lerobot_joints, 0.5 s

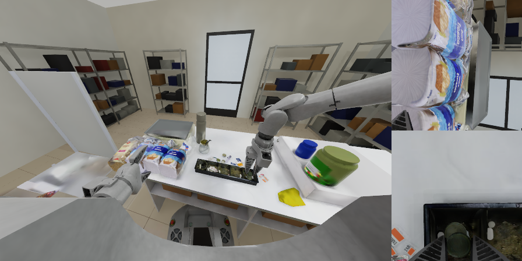R joints 39 -62 -148 -115 -14 25 54, 153 -270 49, 0 1 -100, 27 96 1, 25. L joints 153 -18 -12 -163 -97 21 25, 121 251 187, 93 -1 -36, 36 1 93, 119. Base. Camera -227 25 568, 84 0 -54, 0 -100 -1
{"right_j1.pos": 39.0, "right_j2.pos": -61.5, "right_j3.pos": -148.4, "right_j4.pos": -115.1, "right_j5.pos": -13.5, "right_j6.pos": 24.9, "right_j7.pos": 54.3, "right_grip.pos": 21, "left_j1.pos": 153.1, "left_j2.pos": -18.1, "left_j3.pos": -12.1, "left_j4.pos": -163.5, "left_j5.pos": -97.4, "left_j6.pos": 21.2, "left_j7.pos": 25.2, "left_grip.pos": 99, "forward.pos": 0.0, "left.pos": 0.0, "turn_left.pos": 0.0}

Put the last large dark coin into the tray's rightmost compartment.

{"right_j1.pos": 37.7, "right_j2.pos": -61.3, "right_j3.pos": -148.5, "right_j4.pos": -115.4, "right_j5.pos": -14.7, "right_j6.pos": 24.2, "right_j7.pos": 53.3, "right_grip.pos": 19, "left_j1.pos": 153.1, "left_j2.pos": -18.1, "left_j3.pos": -12.1, "left_j4.pos": -163.5, "left_j5.pos": -97.4, "left_j6.pos": 21.2, "left_j7.pos": 25.2, "left_grip.pos": 99, "forward.pos": 0.0, "left.pos": 0.0, "turn_left.pos": 0.0}
